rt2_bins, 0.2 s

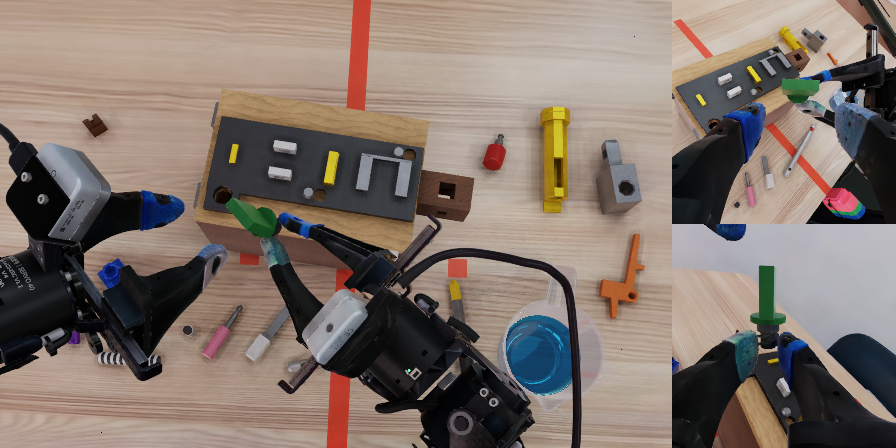R 264 53 241, 65 76 -1, 72 -61 35, 14. L 247 102 292, 50 -74 -45, -68 -66 32, 46. Camera 128 1 819, 24 1 -97, 6 -100 0

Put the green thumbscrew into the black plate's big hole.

0 128 128 128 128 128 128 255 132 121 121 130 128 127 129
